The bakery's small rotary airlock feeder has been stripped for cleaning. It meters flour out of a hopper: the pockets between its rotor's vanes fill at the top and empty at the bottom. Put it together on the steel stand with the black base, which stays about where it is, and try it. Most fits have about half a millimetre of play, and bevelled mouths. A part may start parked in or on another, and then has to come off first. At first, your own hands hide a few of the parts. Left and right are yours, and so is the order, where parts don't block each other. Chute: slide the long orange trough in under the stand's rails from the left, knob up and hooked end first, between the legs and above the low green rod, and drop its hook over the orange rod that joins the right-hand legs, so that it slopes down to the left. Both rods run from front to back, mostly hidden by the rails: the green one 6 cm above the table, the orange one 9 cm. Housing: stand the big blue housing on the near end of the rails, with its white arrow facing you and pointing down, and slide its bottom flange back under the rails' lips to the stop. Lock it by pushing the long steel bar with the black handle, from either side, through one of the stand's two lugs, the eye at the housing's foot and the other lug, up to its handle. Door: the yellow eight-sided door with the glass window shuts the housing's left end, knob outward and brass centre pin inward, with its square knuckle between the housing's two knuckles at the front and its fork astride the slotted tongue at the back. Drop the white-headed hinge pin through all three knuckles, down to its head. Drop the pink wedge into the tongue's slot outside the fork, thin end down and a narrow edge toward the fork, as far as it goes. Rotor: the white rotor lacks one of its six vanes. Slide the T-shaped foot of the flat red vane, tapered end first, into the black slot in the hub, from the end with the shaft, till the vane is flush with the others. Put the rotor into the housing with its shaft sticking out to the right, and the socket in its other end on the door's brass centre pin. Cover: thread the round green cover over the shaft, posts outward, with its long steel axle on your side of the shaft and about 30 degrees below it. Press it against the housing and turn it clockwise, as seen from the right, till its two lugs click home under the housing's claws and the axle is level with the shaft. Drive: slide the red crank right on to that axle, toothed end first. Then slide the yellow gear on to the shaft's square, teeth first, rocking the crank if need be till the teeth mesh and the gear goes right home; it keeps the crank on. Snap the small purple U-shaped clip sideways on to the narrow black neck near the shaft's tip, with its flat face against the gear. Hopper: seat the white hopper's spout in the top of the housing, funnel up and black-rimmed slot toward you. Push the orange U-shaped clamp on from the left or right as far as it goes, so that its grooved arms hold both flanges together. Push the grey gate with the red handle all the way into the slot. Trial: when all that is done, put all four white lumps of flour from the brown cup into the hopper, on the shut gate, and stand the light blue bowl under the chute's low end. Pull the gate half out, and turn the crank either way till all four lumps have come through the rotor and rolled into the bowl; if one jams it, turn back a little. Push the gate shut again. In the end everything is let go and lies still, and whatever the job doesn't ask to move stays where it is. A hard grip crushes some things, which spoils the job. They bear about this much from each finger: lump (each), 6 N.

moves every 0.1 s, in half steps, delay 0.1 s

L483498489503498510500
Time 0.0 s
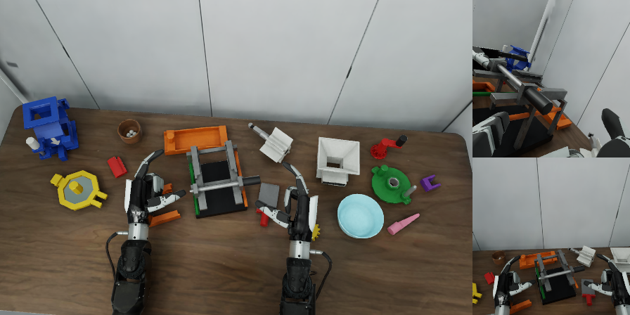C564 R518715334418493557555462574097e529738224 L456718343587466535454469584098e431738234

L468490479508494521500
L450488480509492531500
L441488487509492535500
L435484493511492537500
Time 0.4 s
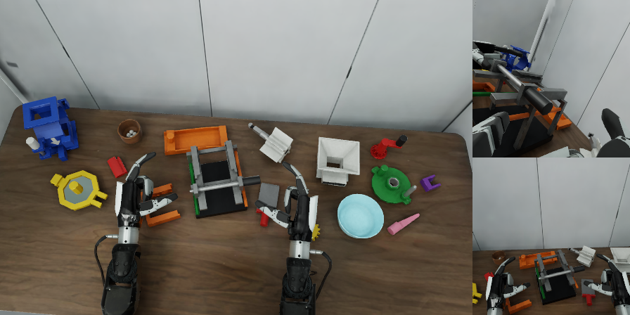C564 R518715334418493557555462574097e529738224 L450718340590478537457460581098e425738232

L437482493511492537500
L441478491511492537500
L443476491511492539500
L445474491511492539500
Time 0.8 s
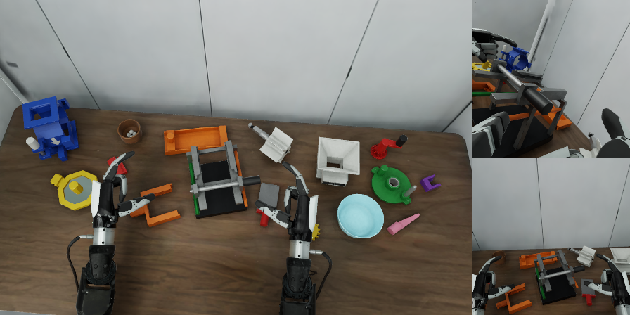C564 R518715334418493557555462574097e529738224 L438715339591499541465444575098e414737231

L447472490511492537500
L451472488511494537500
L451470488511494539500
L453468488511494539500
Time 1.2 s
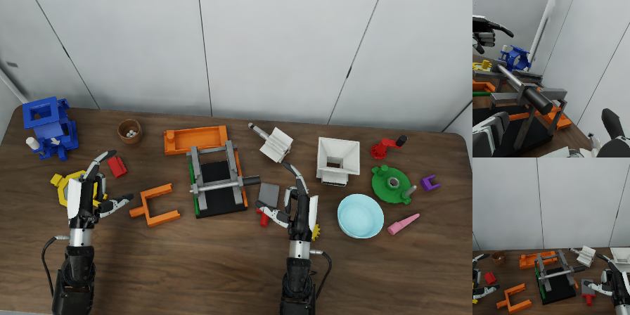C564 R518715334418493557555462574097e529738224 L428711337586519546478432570098e403734230

L457464488513494539500
L461464489511494539500
L463462487511496539500
L465460487513496539500
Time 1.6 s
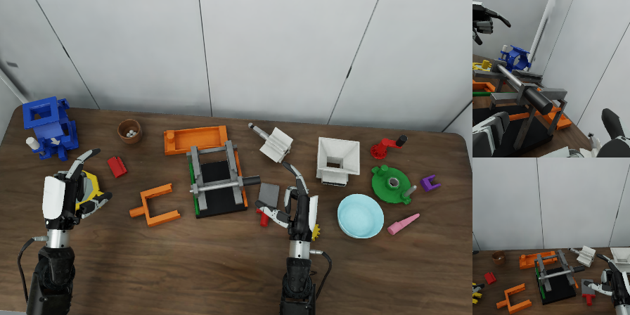C564 R518715334418493557555462574097e529738224 L419705335577538552494423564098e392730228

L467460487513496539500
L473458486513498537500
L477456484513498539500
L481456484515498539500
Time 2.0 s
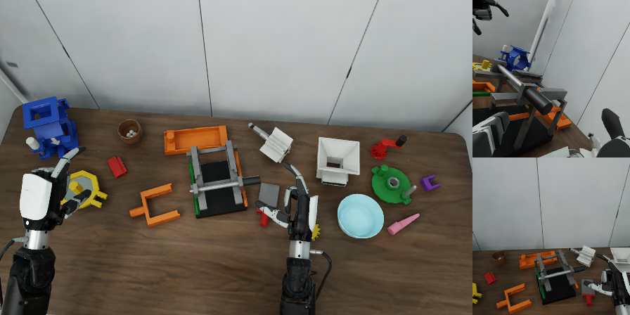C564 R518715334418493557555462574097e529738224 L412698333563552558513420558098e383724228

L485454483515500539500
L493470489510500523500
L499484494505502510500
L504496498
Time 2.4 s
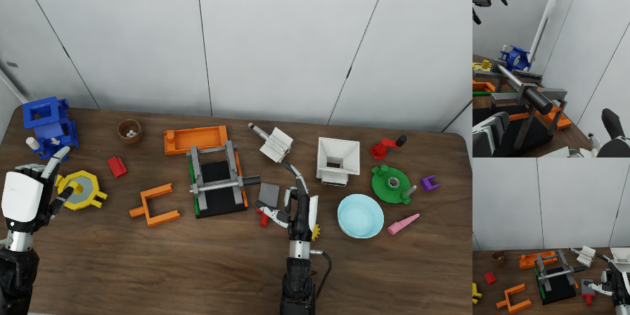C564 R518715334418493557555462574097e529738224 L408692331551559563528420553098e376719227

L506498497
L506498497
L506498497
L504498500
hold
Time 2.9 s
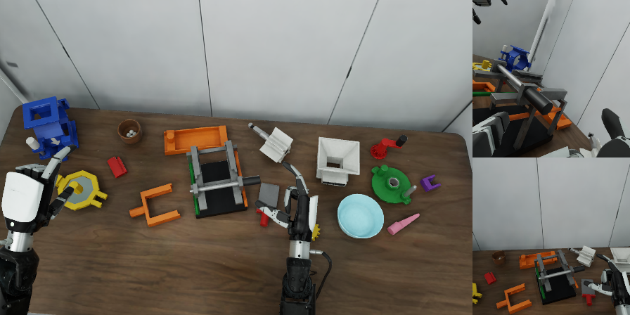C564 R518715334418493557555462574097e529738224 L409691331551559562528420552098e376719227

hold
R500500500500500500460
R500500500500500500460
R500500500500500500468
R500500500500500500484
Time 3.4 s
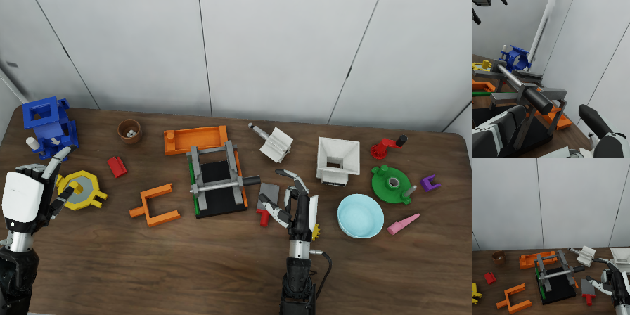C564 R518715334418493557555462574052e529738224 L409691331551559562529420552098e376719227

R500500500500500500495
hold
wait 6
R498496500502498496500e500500502
R488490499503496488500e503500506
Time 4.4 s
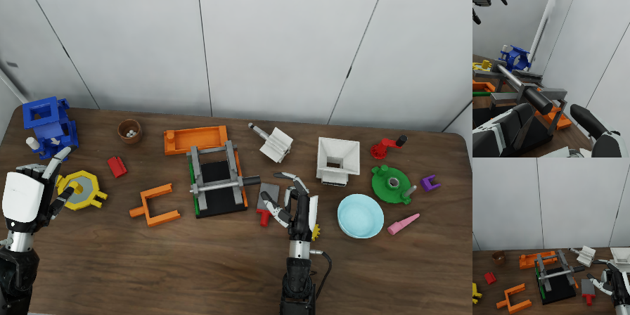C564 R518715334418494557555462575040e529738224 L409692331551559562529420552098e376719227

R476480500508492473500e507500511
R468470499511488459500e511500517
R466468499512486449500e514498523
R470472499511488441500e518498527
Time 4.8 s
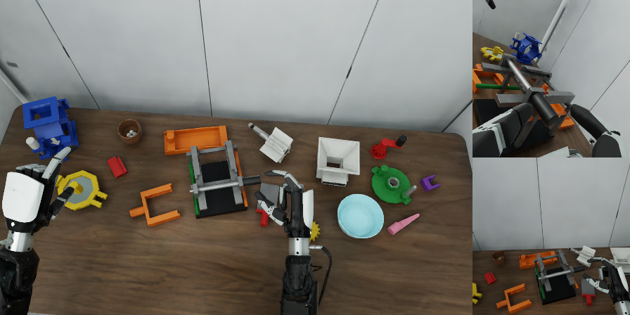C564 R512713334415510552540449576040e530738226 L409692331551559562529420552098e376719227

R476480502511492437500e518498529
R488488505508496433500e521496530
R503496508504500431500e521496532
R521500512502504432500e521494532
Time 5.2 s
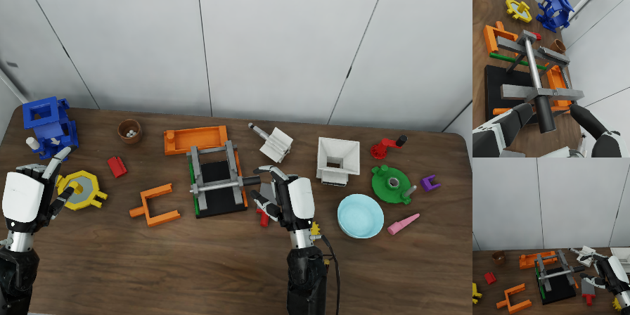C564 R508712334426546549509434575040e533738231 L409692331551559562529420552098e376719227

R535500515501510438500e519494533
R549498514499514444500e518494529
R553496512498516452500e516494527
R553492510499516460500e514494523
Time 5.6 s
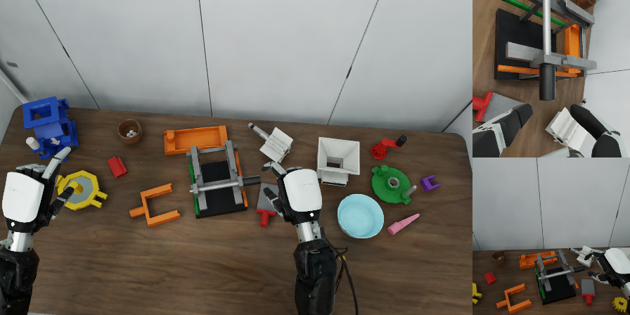C564 R516714337456573552486437577040e536737237 L409692331551559562529420552098e376719227

R541492507498514472500e509496517
R526492504499508484500e507496511
R510494503499504494500e504498506
R506498501
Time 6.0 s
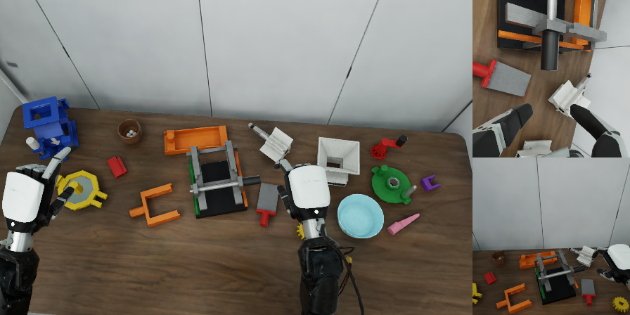C564 R522713338472580554482441579040e538736240 L409692331551559562529420552098e376719227

hold
hold
hold
R497500506499500492500e501498510
R489500515494504480500e492492529
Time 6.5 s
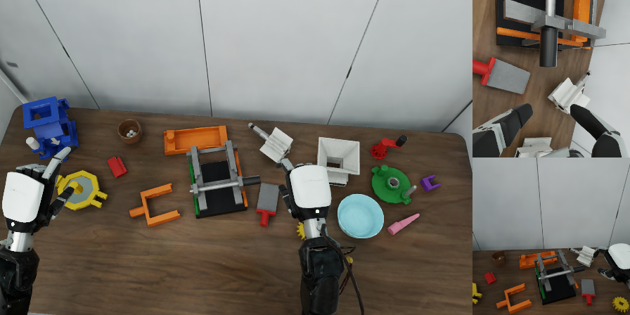C564 R523713338474580554482441579040e538736240 L409692331551559562529420552098e376719227

R483496517494504478500e487490535
R483490511497500490500e490494523
R486490505
R494496501
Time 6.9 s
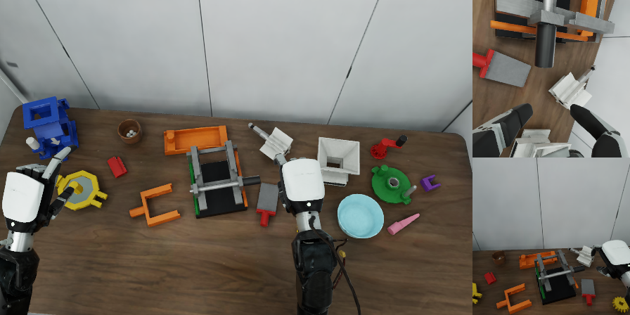C564 R522713341485584551477446581040e537735244 L409692331551559562529420552098e376719227

hold
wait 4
R492502501500498496500e494500503
R470508501495496484500e483496511
R440514497487492471500e466492525
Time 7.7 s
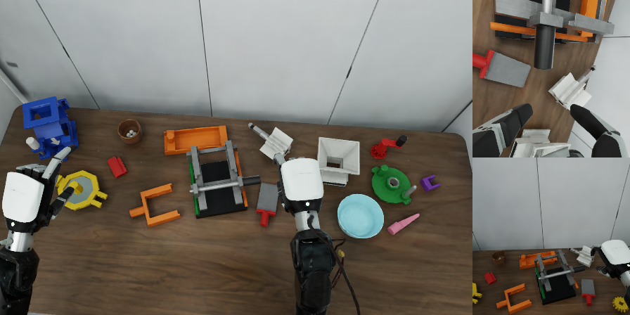C564 R521714341487585550476448582040e536734245 L409692331551559562529420552098e376719227

R415510493485490461500e449486536
R411498488486490455500e437482541
R418486483488494453500e433478542
R434472482492500455500e435474540
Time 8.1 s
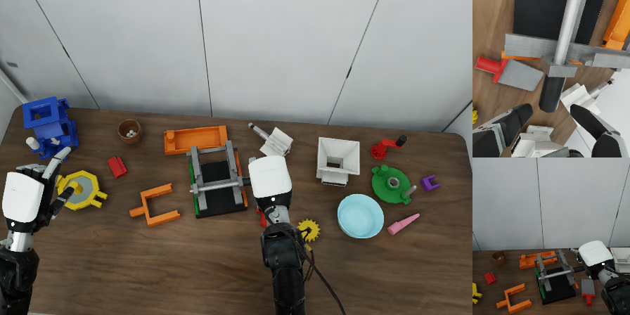C564 R509717339513591539462468587040e527732251 L409692331551559562529420552098e376719227

R450462480495504460500e441474535
R464462481497506470500e452478528
R475470486500502482500e469484517
R485484493501498492500e487494507
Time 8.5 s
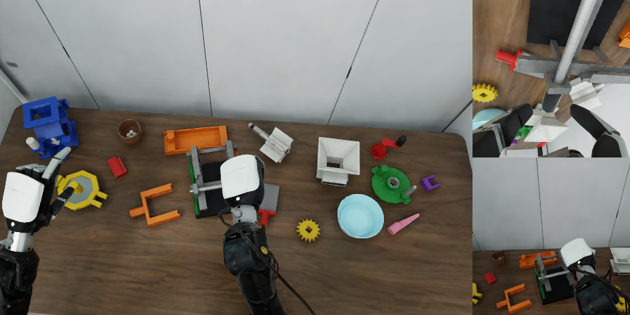C564 R502712335537586534460482590040e517728257 L409692331551559562529420552098e376719227

R494494499
hold
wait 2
R508514505
R515526509500502498500
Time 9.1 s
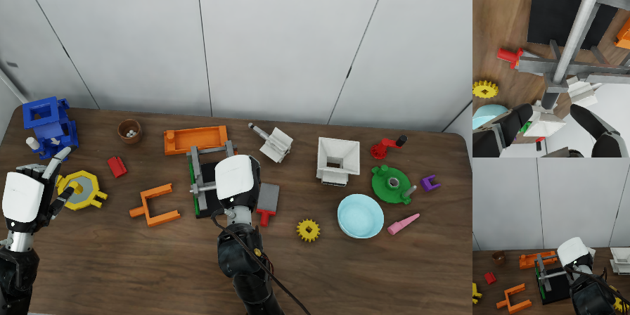C564 R501710334539585535459482590040e516727257 L409692331551559562529420552098e376719227

R519534512
R523538512e556512499
R519530508e554508503
R515522507
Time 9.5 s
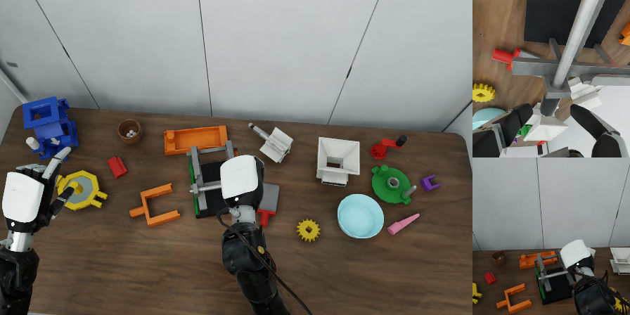C564 R504715337540585534461482590040e520729256 L409692331551559562529420552098e376719227

R509518507
R503518508
R504514504500500500462
R502510502500500500462
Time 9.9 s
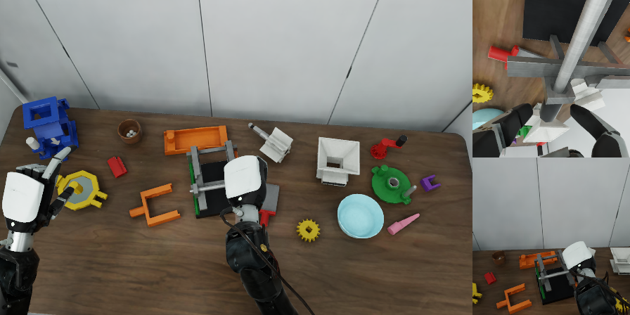C564 R506718338541585534461482590029e524730256 L409692331551559562529420552098e376719227

R500506500500500500486
R500504500500500500486
R500506498498500500486e510500503
R514506501e524500504
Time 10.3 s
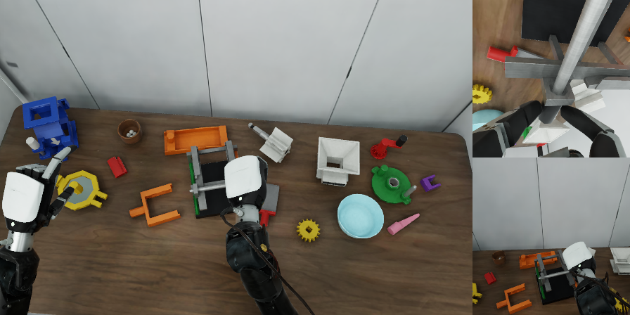C564 R506718338541585534461482590019e525730256 L409692331551559562529420552098e376719227

R529504506
R541502507
R549502508
R551502508
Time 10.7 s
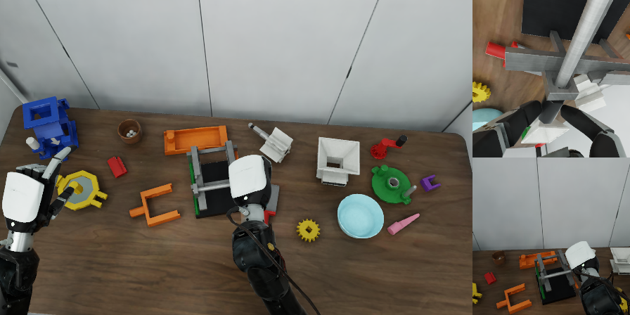C564 R509718339540585535460482590019e529730257 L409692331551559562529420552098e376719227

R547502508
R545502508
R545500508
R543500506
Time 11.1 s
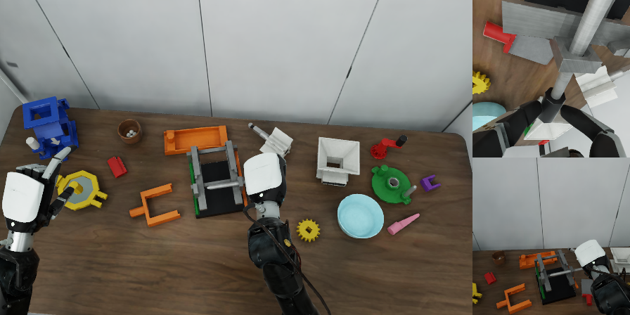C564 R517719340540585534461483590019e536730257 L409692331551559562529420552098e376719227

R541498507
R541498507e550494502
R541496509e552492502
R545496508
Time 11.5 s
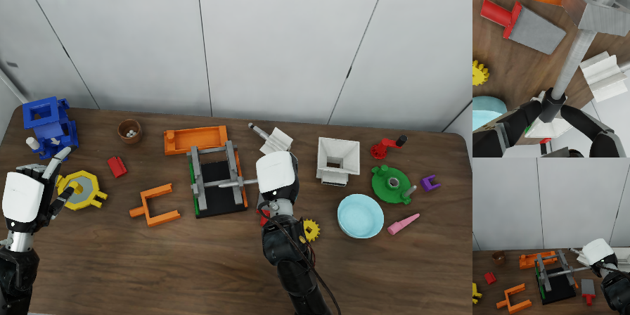C564 R524719341540585533461483590019e542729257 L409692331551559562529420552098e376719227

R543496508
R541496509
R541496509
R539496509e548488500
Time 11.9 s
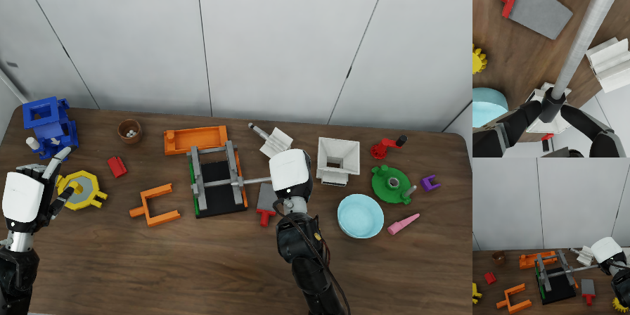C564 R532719342541585533461483591019e550728257 L409692331551559562529420552098e376719227

R535496507e548486500
R531494505
R514494505
R510494505
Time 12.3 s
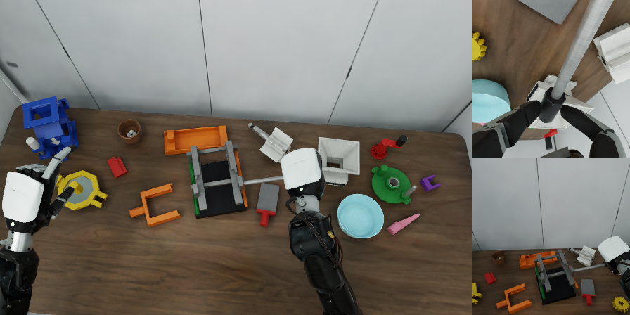C564 R538720343541585532461484591019e556726257 L409692331551559562529420552098e376719227

R510494505
R516494505
R517496507e526490500
R516496505e528490500
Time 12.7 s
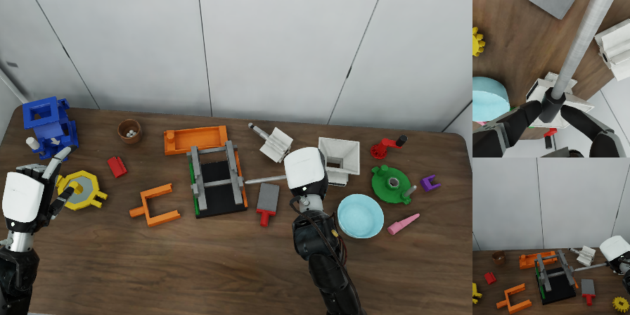C564 R540720344541585533461484591019e558726256 L409692331551559562529420552098e376719227

R512496503
R502494504
R498494504
R498494502
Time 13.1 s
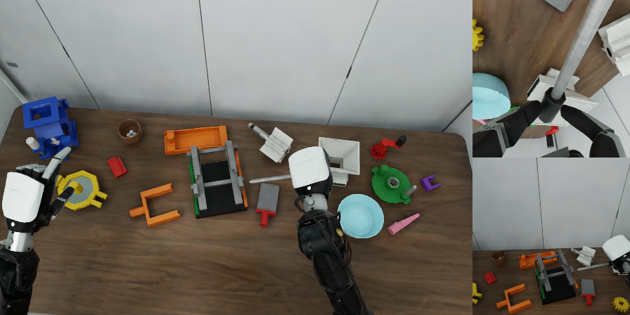C564 R542720344541585533462484591019e561725256 L409692331551559562529420552098e376719227

R498494502
R498494502
R498496502
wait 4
R513510491503488494490
R527522482507476485490
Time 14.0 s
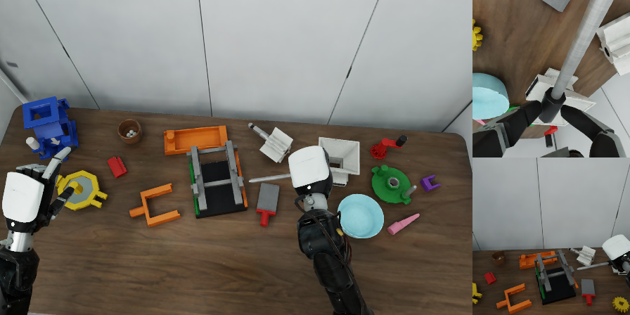C564 R541719344540584535459482590019e563724255 L409692331551559562529420552098e376719227

R538542475504472482490
R538554473500470482490
R533558467497468486490e591464438
R533560461495468488490e593452440
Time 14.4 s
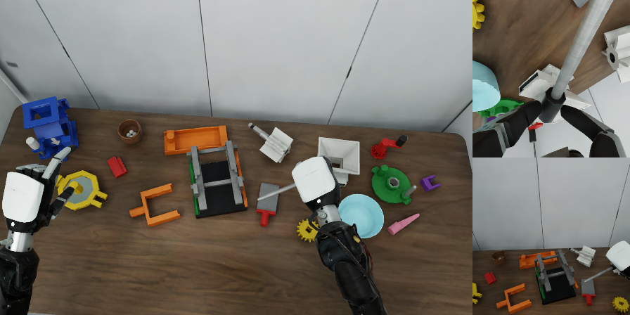C564 R545724341539578549440481577019e575722245 L409692331551559562529420552098e376719227

R536558451495470490490
R533558443494468495490
R528554433490468499490e571440444
R528548433490474501490e568434454
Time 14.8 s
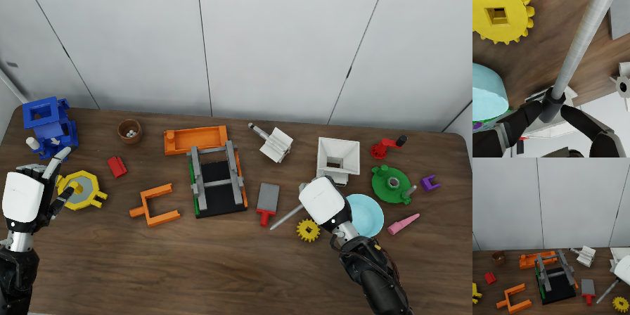C564 R549733333528578557422484560019e590714234 L409692331551559562529420552098e376719227

R526534452492482499490
R519534464492488499490
R512534471494490501490
R508528477496494502490e519474492
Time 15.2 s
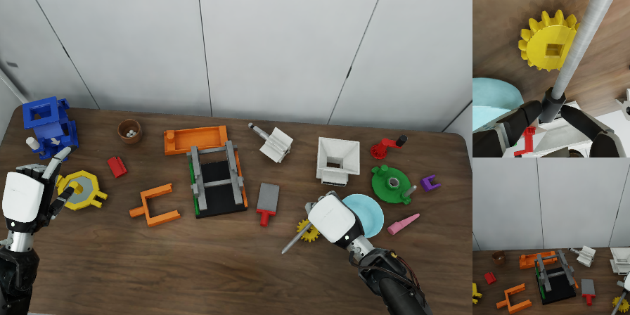C564 R552738325520580557415485551019e599705228 L409692331551559562529420552098e376719227

R507532485e514478501
R505530494
R500522498
R502522498
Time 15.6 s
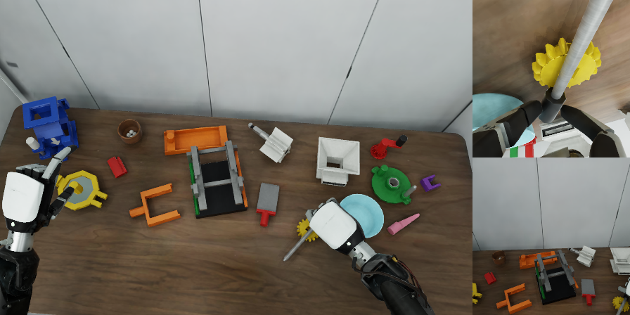C564 R553742322517581556414484549019e601703228 L409692331551559562529420552098e376719227

R502522498
R502524496e503496506
R501528494e503496506
R499528492496498496490
